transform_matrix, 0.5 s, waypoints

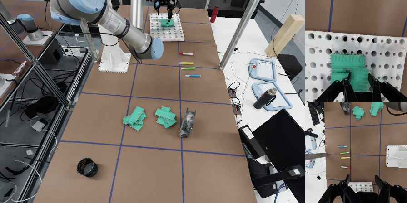R 433 14 454, 12 5 -99, -99 1 -12, 87. L 489 623 105, -10 -8 -99, 12 -99 7, 60. Camera 419 -1140 1004, -3 57 -82, 100 7 1
right matrix: -0.007 -0.992 0.124 0.433 -0.999 0.013 0.046 0.014 -0.047 -0.124 -0.991 0.454; gripper: 0.087
left matrix: 0.989 0.115 -0.095 0.489 0.108 -0.991 -0.079 0.623 -0.104 0.068 -0.992 0.105; gripper: 0.060

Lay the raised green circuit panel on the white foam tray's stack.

right matrix: -0.006 -0.992 0.124 0.432 -0.999 0.012 0.046 0.014 -0.047 -0.124 -0.991 0.454
left matrix: 0.989 0.112 -0.096 0.487 0.105 -0.991 -0.081 0.628 -0.104 0.070 -0.992 0.105; gripper: 0.026
